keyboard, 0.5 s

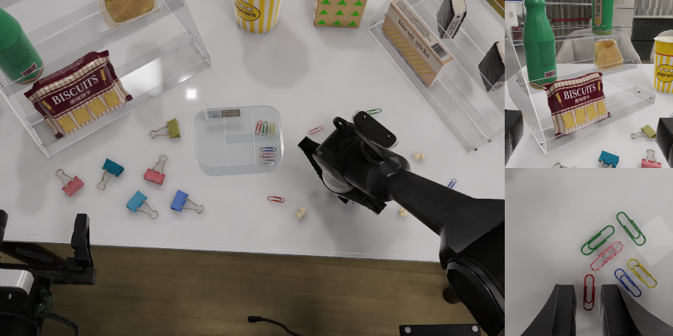R 145 827 293, 14 98 15, 72 1 -70, 14. L -277 672 183, 5 3 100, 100 6 -5, 90. Camera 850, 0 93 36, 100 0 0

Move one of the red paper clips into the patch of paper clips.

R> f7 x5
